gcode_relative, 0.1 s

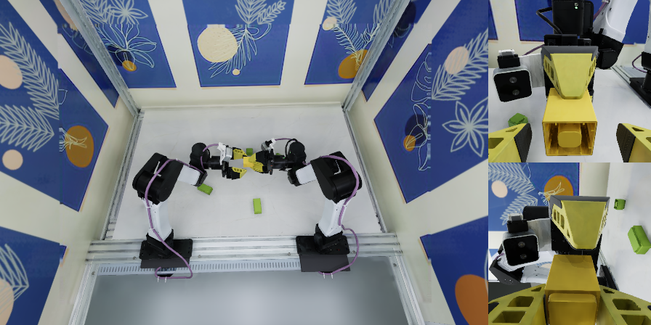R 299 -31 166, 1 100 0, -1 0 -100, 30. L 299 -11 160, -5 -100 -2, -100 5 4, 66. Camera -167 -5 965, 51 0 -86, -2 -100 -1

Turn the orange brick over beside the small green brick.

T1 G91 G1 X0.0 Y0.0 Z-0.3 A0.0 B0.0 C0.0 S0.0
T2 G91 G1 X0.0 Y0.0 Z0.0 A0.0 B0.0 C0.0 S65.3
